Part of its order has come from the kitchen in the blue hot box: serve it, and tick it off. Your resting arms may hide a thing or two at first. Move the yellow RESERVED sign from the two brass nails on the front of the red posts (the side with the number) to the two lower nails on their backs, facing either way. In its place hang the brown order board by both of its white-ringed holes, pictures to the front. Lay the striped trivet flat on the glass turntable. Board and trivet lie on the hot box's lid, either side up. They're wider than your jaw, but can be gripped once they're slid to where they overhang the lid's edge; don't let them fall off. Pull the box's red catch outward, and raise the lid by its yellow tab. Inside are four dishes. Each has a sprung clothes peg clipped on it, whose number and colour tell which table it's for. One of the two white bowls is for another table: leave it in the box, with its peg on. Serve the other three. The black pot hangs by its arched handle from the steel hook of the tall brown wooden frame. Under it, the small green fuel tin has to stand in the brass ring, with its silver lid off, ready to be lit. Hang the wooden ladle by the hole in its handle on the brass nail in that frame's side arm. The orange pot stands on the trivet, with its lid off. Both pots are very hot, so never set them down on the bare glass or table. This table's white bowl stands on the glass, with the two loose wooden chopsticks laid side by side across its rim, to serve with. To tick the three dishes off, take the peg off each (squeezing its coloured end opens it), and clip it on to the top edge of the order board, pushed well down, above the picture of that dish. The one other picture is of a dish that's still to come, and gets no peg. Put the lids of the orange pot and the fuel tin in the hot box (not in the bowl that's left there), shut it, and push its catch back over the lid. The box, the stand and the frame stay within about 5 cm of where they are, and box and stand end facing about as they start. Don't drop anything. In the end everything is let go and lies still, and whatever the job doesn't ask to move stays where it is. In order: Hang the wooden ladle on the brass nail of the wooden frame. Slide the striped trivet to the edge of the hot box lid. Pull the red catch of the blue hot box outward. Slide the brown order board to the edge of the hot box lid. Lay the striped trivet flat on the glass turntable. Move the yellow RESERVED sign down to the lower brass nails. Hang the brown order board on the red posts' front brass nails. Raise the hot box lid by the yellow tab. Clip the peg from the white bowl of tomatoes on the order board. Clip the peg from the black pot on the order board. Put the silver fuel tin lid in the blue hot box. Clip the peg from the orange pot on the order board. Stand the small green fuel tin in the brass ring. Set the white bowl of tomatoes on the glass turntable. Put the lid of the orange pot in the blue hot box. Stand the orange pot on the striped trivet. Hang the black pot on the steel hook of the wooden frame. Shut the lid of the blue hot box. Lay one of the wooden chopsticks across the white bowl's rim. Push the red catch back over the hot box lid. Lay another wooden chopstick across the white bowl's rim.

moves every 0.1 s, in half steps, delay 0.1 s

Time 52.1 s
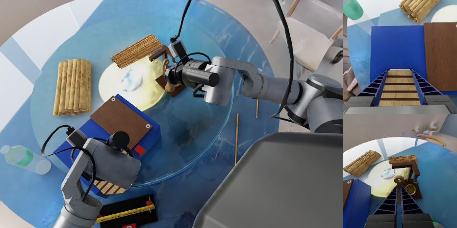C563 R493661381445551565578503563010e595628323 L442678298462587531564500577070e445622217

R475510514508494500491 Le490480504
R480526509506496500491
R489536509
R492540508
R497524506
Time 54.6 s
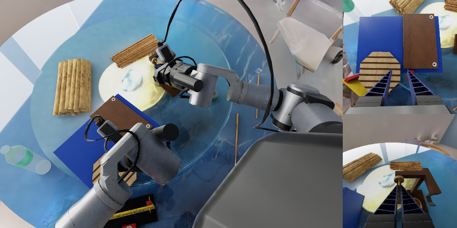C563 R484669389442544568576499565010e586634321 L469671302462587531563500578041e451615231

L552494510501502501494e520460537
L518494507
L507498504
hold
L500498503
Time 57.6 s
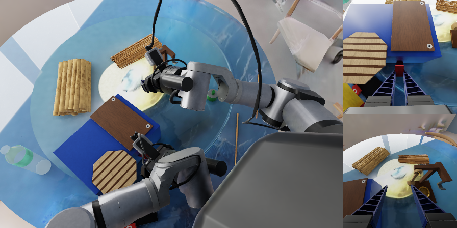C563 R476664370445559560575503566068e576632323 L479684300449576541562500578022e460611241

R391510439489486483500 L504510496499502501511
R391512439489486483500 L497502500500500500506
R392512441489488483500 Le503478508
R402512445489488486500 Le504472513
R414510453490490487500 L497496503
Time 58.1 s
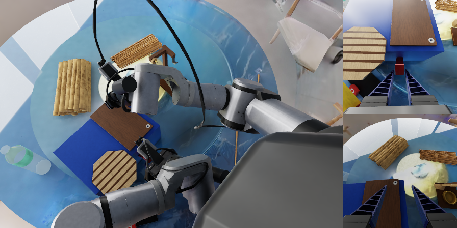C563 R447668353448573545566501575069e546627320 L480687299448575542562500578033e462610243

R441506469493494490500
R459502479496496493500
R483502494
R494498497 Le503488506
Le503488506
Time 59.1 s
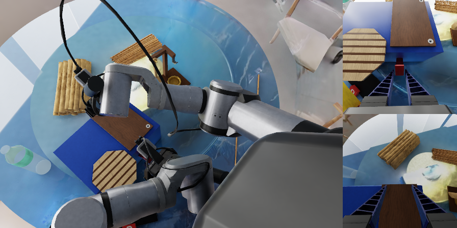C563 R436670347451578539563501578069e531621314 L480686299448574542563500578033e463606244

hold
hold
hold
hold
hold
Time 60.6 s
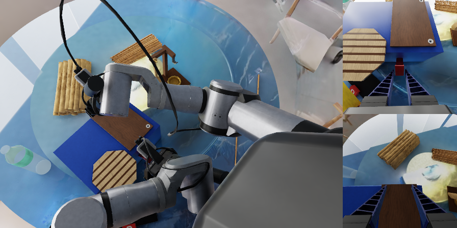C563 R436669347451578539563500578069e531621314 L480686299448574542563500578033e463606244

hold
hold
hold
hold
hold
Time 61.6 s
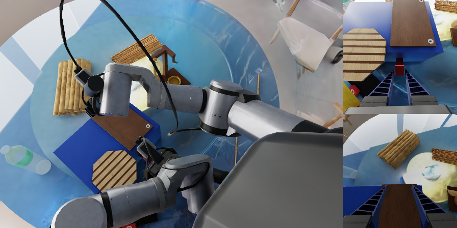C563 R436669347451578539563500578069e531621314 L480686299448574542563500578033e463606244

hold
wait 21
R490514507 L507474496
R480526514 L514446489
R484532510 L510440482500496497500
R492530508 L501450476499490493500
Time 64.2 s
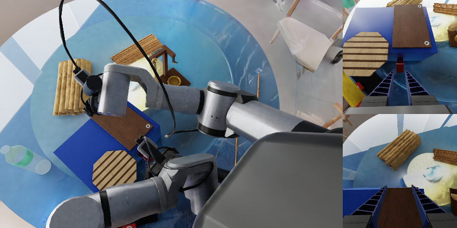C563 R433673349451578539563501577069e529621313 L482679296448575541562500579033e460602243

R497524503 L477460452496474482500e465448482
R499520499 L459464431493460473500e442444462
R506514492 L436468411490448467500
R516510487 L433480394489440460500
R523504483 L431492391489440460500
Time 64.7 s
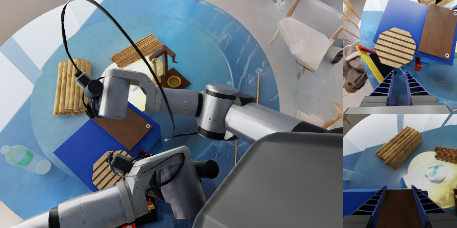C563 R433677349451578539563501578069e529622312 L472671279456588518531497595033e449594234

R527504479 L438500398490444462500e428482383
R532506470e534518517 L449518418490450467500e450488400
R538508467e537518517 L459532436491456472500
R541510465 L474542458493466479500
R542512463 L482540473494474486500
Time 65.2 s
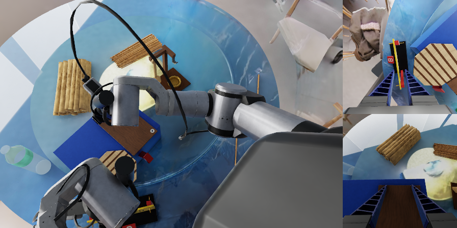C563 R441676342450577540563501577069e537626316 L458676256483598493483504598033e433593208

R538512467 L493524487497488492500
R534512472 L496508493
R523512483
R511512491
R507512496
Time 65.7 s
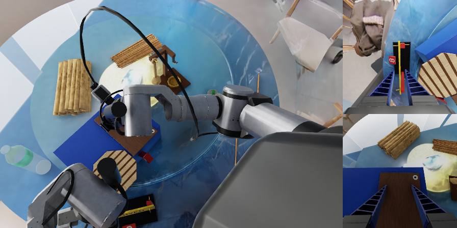C563 R447676337450577540563501578069e542629316 L457679255487599491478506597033e432595205

R507512496
R507512496
R506512497
R506512497
R506512497
R501500499491500489500
R499490501484502479500
R493484504486502480500
R486478509490502487500
R479486516493502493500
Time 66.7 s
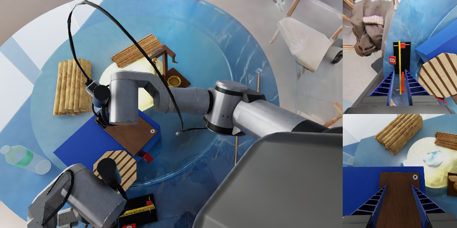C563 R446674338462587532563500577069e534622316 L457679255487599491478506597033e432595205

R473492521
R465498530
R456500533
R466500526
R482500516
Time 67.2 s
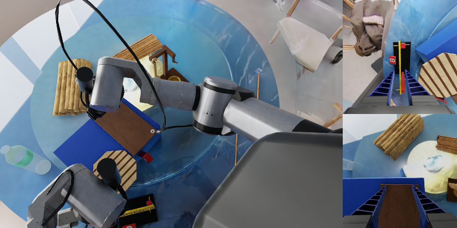C563 R439674344463587531563500577069e526615313 L457679255487599491478506597033e432595205

R489506509
R492510503
R494514500
R497516500
R506512494
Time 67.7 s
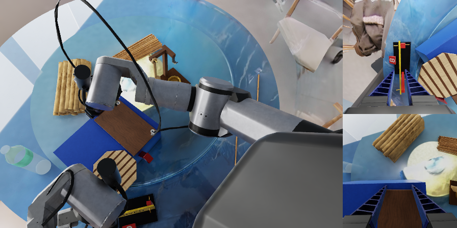C563 R437676345463587531564500577069e524614311 L457679255487599491478506597033e432595205

R513504487
R520500483
R524502482e530514524
R528502477e533516524
R532502476
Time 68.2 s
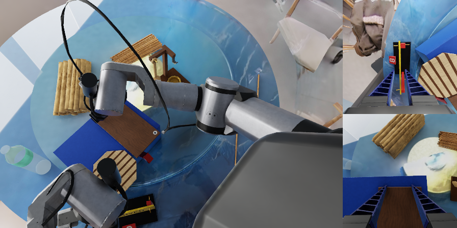C563 R442677341463587531564500577069e529618314 L457679255487599491478506597033e432595205

R530502473
R528502477
R516502487
R504502496
hold
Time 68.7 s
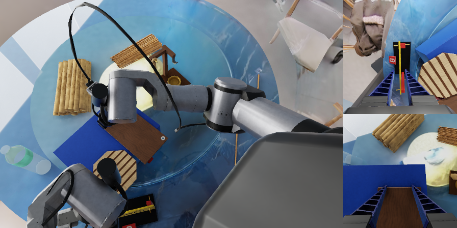C563 R447677337462587531564500577069e535621317 L457679255487599491478506597033e432595205

hold
R497484503
R494466506
R492460506503494503500
R496470504507488504500
R506482494513478507490
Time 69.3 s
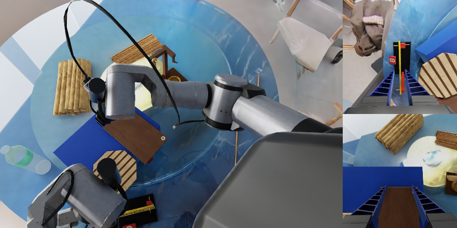C563 R447672338461587531561499579069e536620318 L457679255487599491478506597033e432595205

R511488489518468510490
R520488477527448516478
R525486469535434518483
R537490452544434518481
R541488436550436518488
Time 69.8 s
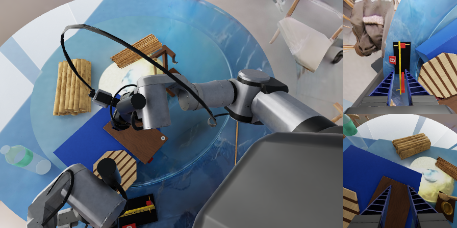C563 R452669333439573530525482595042e554625325 L457679255487599491478506597033e432595205

R551494412557442514493
R558494399564450515500
R559498384564452515500
R562500387565454514500
R563502385566454513500
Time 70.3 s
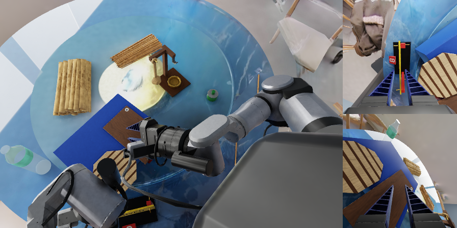C563 R467665310413540529488426566033e579632323 L457679255487599491478506597033e432595205

R565504387565456511500e578526462
R558508402557460511500e569516467
R551510418550466510500
R534520443541472510500
R518528459531476511500
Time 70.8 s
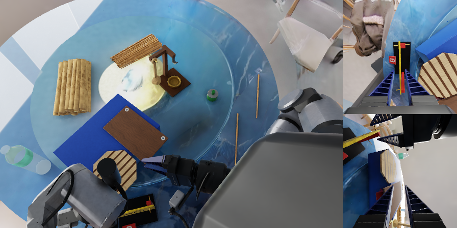C563 R479665286402517512485402516033e593636317 L457679255487599491478506597033e432595205

R500546489524478516500
R487562504516480518500
R483558514513484516500
R483548511510488513500
R490524507507494507500
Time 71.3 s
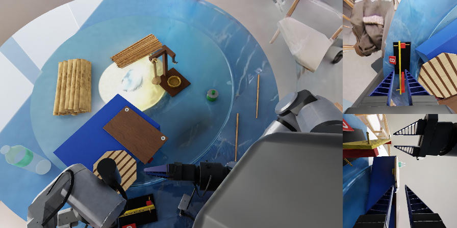C563 R478675286400501499498400502033e591637316 L457679255487599491478506597033e432595205

R497508503
hold
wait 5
R475500500
R449500497500502500500
R442496496
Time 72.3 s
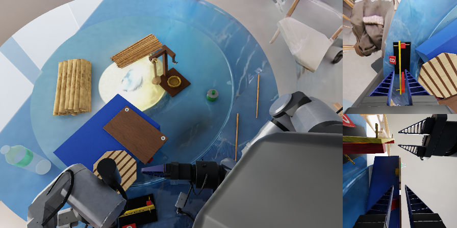C563 R472677286400500498500400500033e587639316 L457679255487599491478506597033e432595205

R450498496
R472500500500502500467
R490498499500502500467
R500500500500500500482
R501502499499500499495
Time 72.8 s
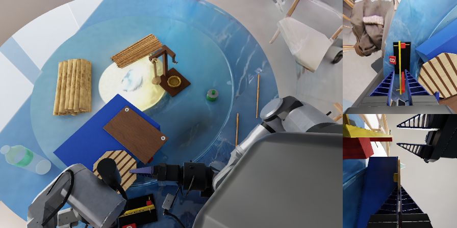C563 R466677286400500499500400500006e582642314 L457679255487599491478506597033e432595205

R501502499500500500495
R500502497500500500495
R506482503
R510460507
R530456507
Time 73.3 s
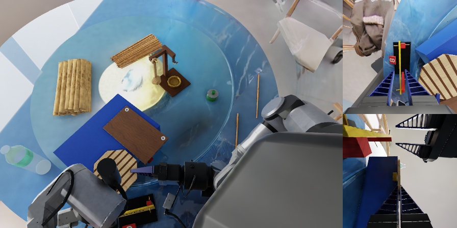C563 R467675287400500499500400500006e584640315 L457679255487599491478506597033e432595205

R547464504
R578470515496504499495
R598466527494508497495
R603474555487520490495
R599480579480528486495
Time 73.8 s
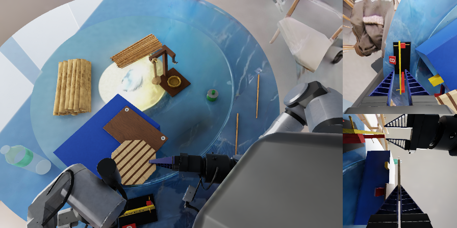C563 R485666293400502504498400503006e598629320 L457679255487599491478506597033e432595205

R598482589479532487495
R596482590479534487495
R596486590479534484495
R595488592479534484495
R572526583486538472495
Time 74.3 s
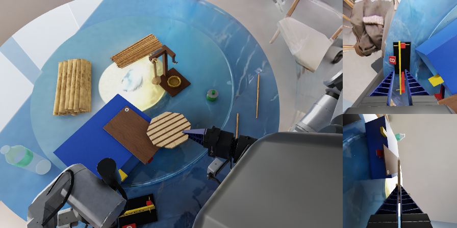C563 R514663320408521534488404526006e612610323 L457679255487599491478506597033e432595205

R552564575491538460495
R518582547494530460495
R494590531500524460495
R484568518500516472495
R487544516501510482495
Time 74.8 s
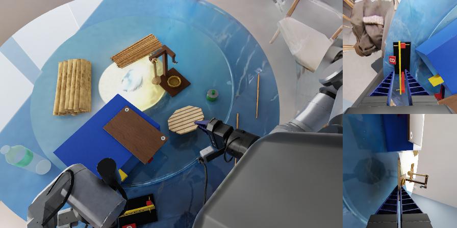C563 R521683332433551554464414536006e610611323 L457679255487599491478506597033e432595205

R493520510501504490495
R494502503e501510493
Re507506493
hold
R497500497
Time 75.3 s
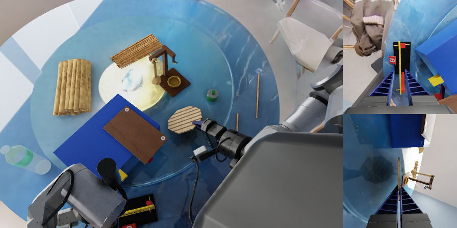C563 R520687334438555557459416536006e607617323 L457679255487599491478506597033e432596205

R497500497
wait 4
R499510499 L497522500
R499522499 L494544497
R501526499 L496550493
R504524499 L497542494
R503514500500502500514 L499524499499498499467
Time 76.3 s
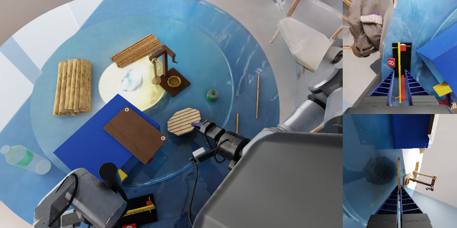C563 R519691334438554556460416536006e607619322 L456687254487599492478505597033e433599205

R503508500500502500508 L500508500499498499467
R503502500500500500505 L500502500500500500481
hold
hold
hold
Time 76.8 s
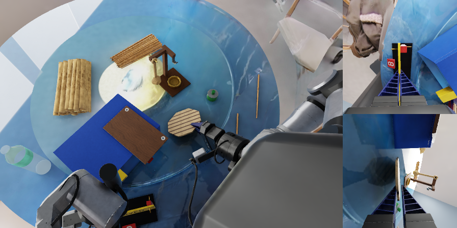C563 R519691334438554556460416536014e607621321 L456688254488599491477506597005e433600205

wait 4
R506516494500500500505 L504496487492500497496
R511532489500500500505 L508490475482500496496
R513542487499500499510 L510488465483500497495
R511542491500500500508 L510486465490500499495
R508534494500500500508 L510480473
R507530496500502497505 L507474490
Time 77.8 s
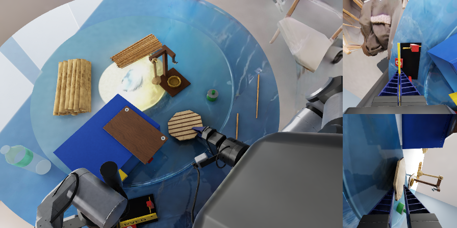C563 R521699331437554556460416537026e607624319 L458686247490598480477517596005e433598205

R507516496 L516442501506500500496
R510508493 L523414506508500503496
R521504484 L528390511511502503496
R530502476 L531378511511502503496
R531502472 L516382533517502506496
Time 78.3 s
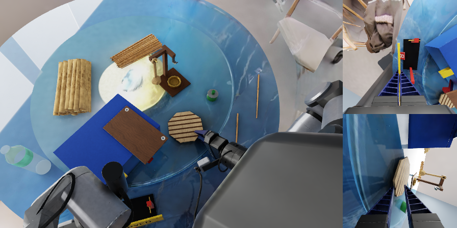C563 R525702328438554557460416536029e608626317 L464667246490598484476513596005e432589204

R528500477 L503394551521502507496
R517502489 L492426557520500506496e510442501
R506502497 L483454557518500504496e508456500
L480494542513500504496
L480522534511500503496
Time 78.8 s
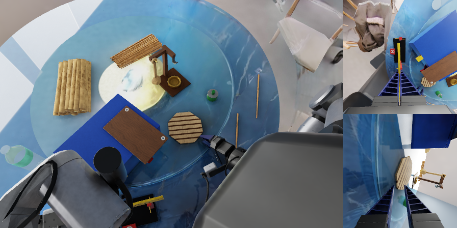C563 R529702324438555556460416537029e610626315 L463649259485599501477495597005e433579204

L483564520507500501496
L480592514
L483614509503500500496
L479620513
L479624510503500500496
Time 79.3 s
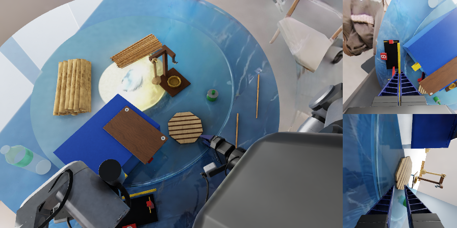C563 R529702324438555557460416537029e610626315 L457673264484598507478489597005e432590204

L476624513504500501496
L482608507503500500496e507578493
L487590504506498500496e508572489
L494564503508498500496
L499546496507498501496
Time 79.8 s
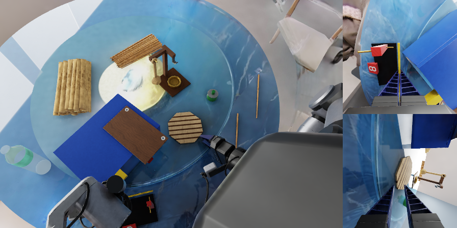C563 R529702325438555557460416537029e610626315 L453698266483598513478483596005e433605203

L500520497
L503506497
L500498503
L499498504
L499498504
L499498504
L500498503
L500498503
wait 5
R508474492 L500500494500502500496
R517448486 L503502486500504500496
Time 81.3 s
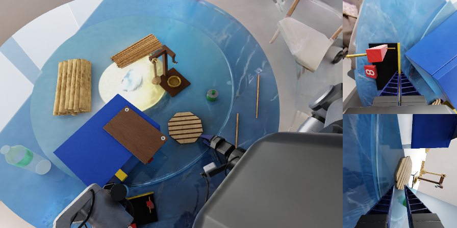C563 R529700324438554557460416536029e611626315 L453701266482597515478481596005e433608201

R504446476501496504500 L504506479499504499496
R489452472504492510500 L507510476496502499496
R456462465509484520500 L506510475493500499496
R429468458516478527500 L507508473492500497496
R401468446521470535500 L504506484493500499496
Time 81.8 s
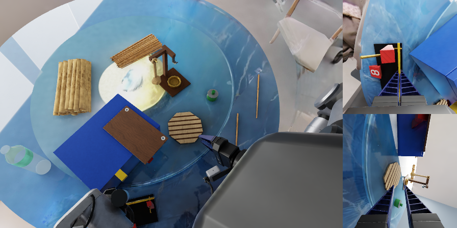C563 R521687317425540554469408525029e611626314 L454702261483598512479485597005e433608200

R388464442523466540500 L501504493
R395468446523468537500
R405470451521472532500
R432480463516480524500
R455488475510486516500
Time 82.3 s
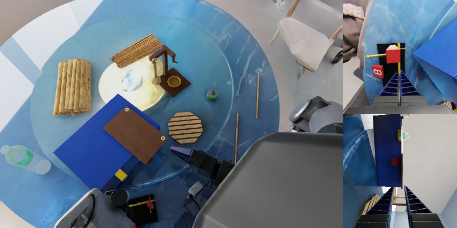C563 R497678305407505537495400503029e601638311 L455703260483598510479486597005e433608200

R479498487504492507500
R494502494
R501502496
R501502496
R501502496
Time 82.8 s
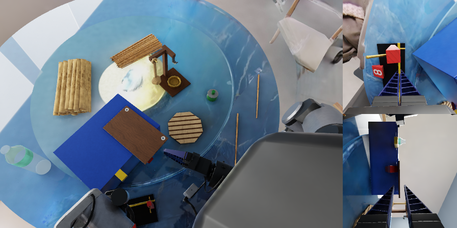C563 R493677303406499533501400500029e596640311 L454703260483598510479486597005e433608200

R501502496
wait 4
R477500509 L501500499500500500517
R455500517 L501500499500500500517
R446494520 L500500500500500500513
R453496518
R473496513501500499471
R490496507503500500471
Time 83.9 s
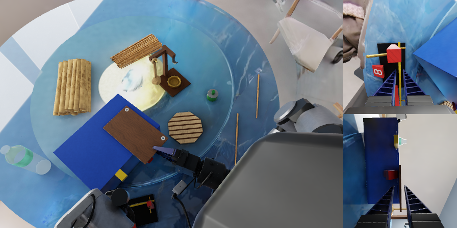C563 R483678306405500532500400500016e592641312 L455703260483598510479487597021e433608200

R499498501501500501485
hold
hold
hold
L501468499
L506438497500502500500
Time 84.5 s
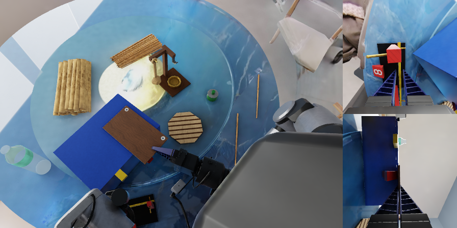C563 R483677306405499532501400500005e591641312 L455701259483598509479487597021e433605200

L518406510500536506500
L530390516497570511500
R499476501 L535380524496586513500
R499452501 L535382524494592514500e501446524
R499442496510492504496 L537382525494594517505e507450524
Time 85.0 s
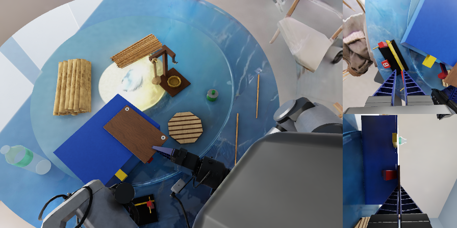C563 R483675307406501533499400500005e592640313 L461677262483597514531492595021e432592203

R499448490518484507496 L541384524496592516505
R501470482537474508496 L538382527496594516505
R503482475550464513496 L535382524496592516500
R506496477557462511496 L533392524496584513500
R504496479558462513496 L531402523496576513500
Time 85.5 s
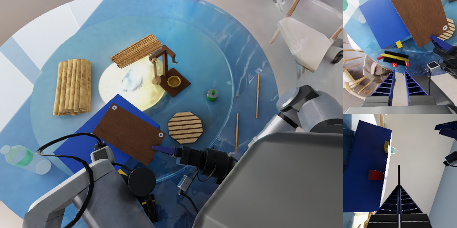C563 R484666302401485505513406467005e591633320 L472645267487597522596507529028e435577209

R504494479558460513496 L523428517499552510500
R506494480559460514496 L516450513500534506500
R506494480559460514496 L507478504499516504500
R506496480559460514496 L501492504
R506494480559460514496
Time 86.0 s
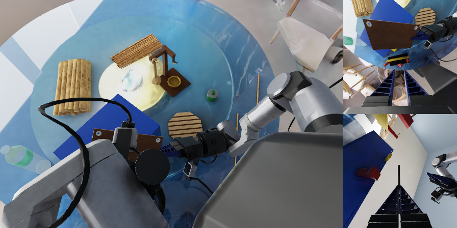C563 R485665295410483459542437434005e582625328 L475634270488596525599512500028e438570211

R504492479557460514496 Le503480492
R506490480557460514496 Le504478490
R507488479558460515496
R506488480558460515496
R504486479558460515496
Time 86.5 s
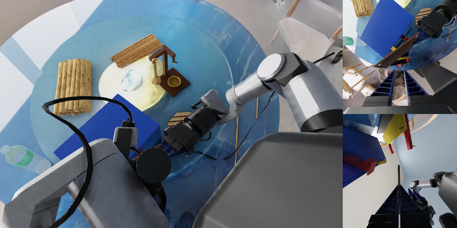C563 R487664290431501428570477432005e573614333 L475634270488596525599512500028e438568210

R504484482552464513496
R504484482545468511496
R504488484531476508496 Le501488493
R503490489520484506496 Le501488493
R504498493510492501496
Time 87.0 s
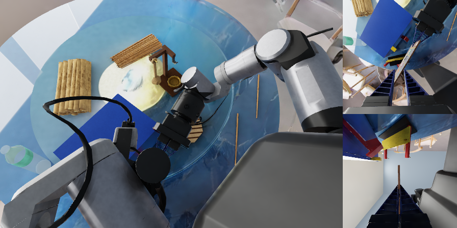C563 R488661286451528417587509452005e567600337 L475634270488596525599512500028e439567210

R504498496
R504500496
hold
hold
hold
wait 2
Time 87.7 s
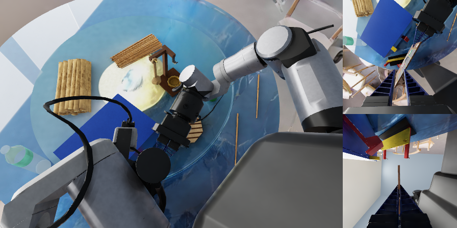C563 R488661285452529417588509453005e566598337 L475634270488596525599512500028e438567210

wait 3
L508512494496526499500
L518524490493550499500
L524530487493556499500
L525530489494558500500
L517538497496538499500
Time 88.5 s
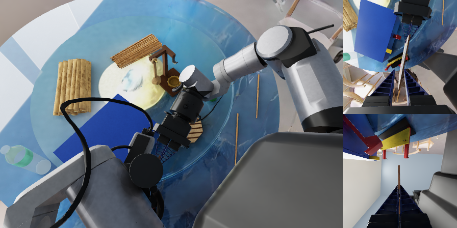C563 R488661285452529417588510453005e566598337 L479638268496597523593512465028e437570209

L511546503499518499500e493542513
L504548504499506499500e493540513
L504546504
L501526504499500499472
L501510499497500500472
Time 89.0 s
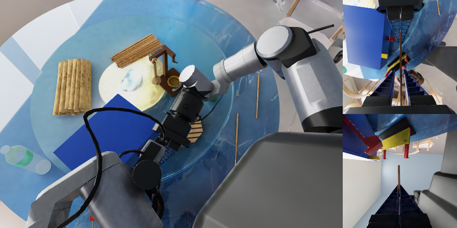C563 R488661285452529417588510453005e566598337 L480649269500598522588511453021e436578211

L500502500500500500485
L499500501501500501495
L499500501501500501495
L499500501501500501495
hold
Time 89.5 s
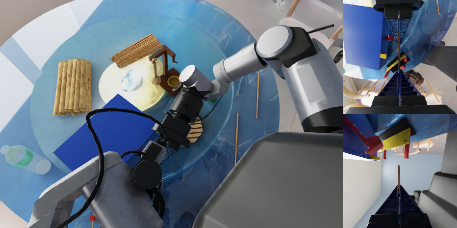C563 R488661285452529417588510453005e566598337 L481649269500598522588510453005e436578212

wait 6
R500500500500500500526
R500500500500500500526
R500502500500500500518
R499504501
R497504503
